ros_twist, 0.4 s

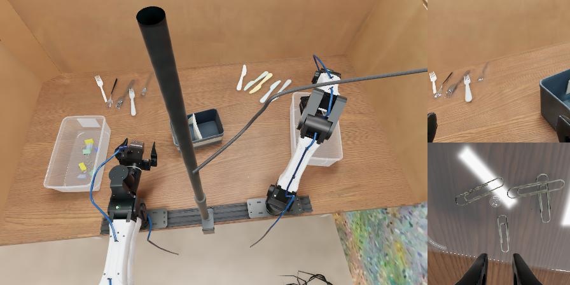R 359 -453 56, -1 6 -100, -100 -1 1, 21. L 242 219 182, 98 -14 -12, -17 -97 -19, 93. Camera -188 -23 965, 46 -2 -89, -9 -100 -2

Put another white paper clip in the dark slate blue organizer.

right_twist: {linear: {x: -0.002, y: -0.001, z: -0.032}, angular: {x: 0.00, y: 0.00, z: 0.00}}
right_gripper: {position: 0.021}
left_twist: {linear: {x: 0.000, y: 0.000, z: 0.000}, angular: {x: 0.00, y: 0.00, z: 0.00}}
left_gripper: {position: 0.093}
